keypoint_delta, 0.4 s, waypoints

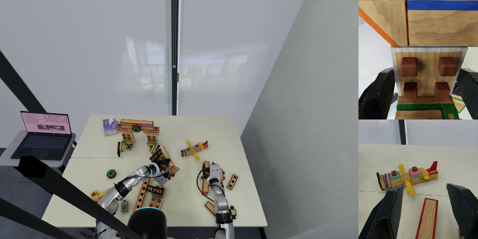R 178 843 460, -11 19 98, 99 0 11, 47. L -53 843 460, 56 57 60, -60 78 -18, 63. Camera 1000, 2 73 68, 100 -2 0

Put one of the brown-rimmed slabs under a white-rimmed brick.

R535529471608540508607547439 L500500500525468507475532492
